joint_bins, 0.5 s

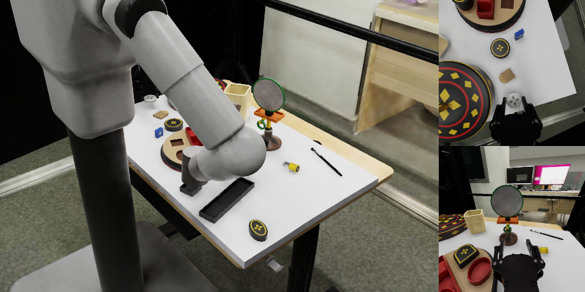R joints 20 42 -91 -88 32 -34 -56, 398 -128 88, 96 23 -16, 24 -97 -1, 60. L joints -80 65 126 -82 -16 -13 -47, 329 343 47, -10 -32 -94, -96 28 1, 44. Camera -359 -932 783, 51 66 -55, 79 -61 0

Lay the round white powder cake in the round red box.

142 163 130 94 173 160 154 221 122 121 116 95 124 168 119 0
